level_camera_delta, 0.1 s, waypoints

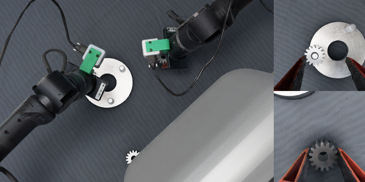R 78 903 235, -33 94 -4, -11 0 99, 42. L -116 861 167, 16 94 31, 89 0 -46, 65. Camera 921, 0 99 15, 100 0 0

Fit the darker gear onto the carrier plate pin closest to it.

R494464499500500501458 L522493448500508501501
